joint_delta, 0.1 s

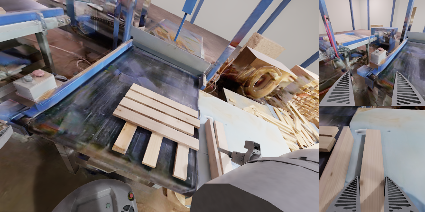R joints -110 -15 66 -114 43 -50 18, 140 -717 24, 52 -33 -79, -53 -85 0, 70. L joints 128 -3 -8 -164 -5 17 -7, 350 253 194, 93 -2 -38, -2 -100 0, 119. Base. Head -29 51. Camera 68 -4 613, 54 -48 -69, -35 -87 33

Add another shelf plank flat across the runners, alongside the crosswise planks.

R491499537473526464500459 B500500500 E500499
